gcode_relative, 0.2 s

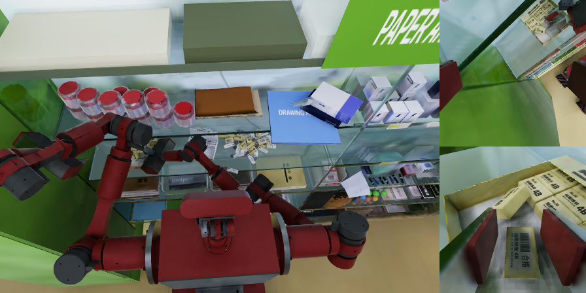R 451 309 29, 36 75 -56, 90 -44 -1, 35. L 298 454 330, 56 1 -83, -52 -77 -37, 92. Camera -160 4 1051, 53 -3 -85, -6 -100 0

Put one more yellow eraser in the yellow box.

T1 G91 G1 X-1.5 Y-1.6 Z3.7 A0.0 B0.0 C0.0 S35.4
